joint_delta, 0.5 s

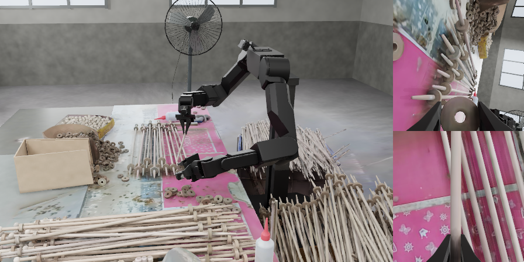R joints -32 31 46 -96 -50 37 68, 381 -68 102, 8 51 -86, 99 -17 -1, 9. L joints 4 -40 4 77 115 7 -61, 428 377 111, 62 -72 -32, 24 -21 95, 33. Camera 508 1850 811, -9 -93 -34, -100 10 0

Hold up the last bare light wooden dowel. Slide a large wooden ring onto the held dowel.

R458487507528488503496491 L539543519451500521454467
